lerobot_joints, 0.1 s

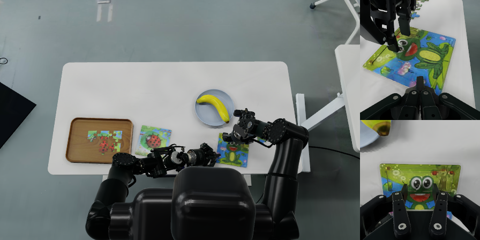R joints 89 -11 -55 69 -1 22 -20, 351 -220 26, 0 0 -100, -12 -99 0, 48. L joints -43 -9 4 -56 -55 0 2, 287 -141 18, 21 -78 -59, -96 -27 0, 0. Camera 20 29 1296, 32 1 -95, 3 -100 0
{"right_j1.pos": 88.5, "right_j2.pos": -11.4, "right_j3.pos": -54.8, "right_j4.pos": 68.9, "right_j5.pos": -0.9, "right_j6.pos": 21.7, "right_j7.pos": -20.3, "right_grip.pos": 54, "left_j1.pos": -43.0, "left_j2.pos": -8.9, "left_j3.pos": 3.8, "left_j4.pos": -55.6, "left_j5.pos": -54.5, "left_j6.pos": 0.3, "left_j7.pos": 2.0, "left_grip.pos": 0}

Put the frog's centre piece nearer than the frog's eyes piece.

{"right_j1.pos": 88.6, "right_j2.pos": -11.4, "right_j3.pos": -54.8, "right_j4.pos": 69.0, "right_j5.pos": -0.9, "right_j6.pos": 21.6, "right_j7.pos": -20.3, "right_grip.pos": 54, "left_j1.pos": -42.9, "left_j2.pos": -8.6, "left_j3.pos": 4.2, "left_j4.pos": -55.5, "left_j5.pos": -54.7, "left_j6.pos": 1.7, "left_j7.pos": 1.5, "left_grip.pos": 0}
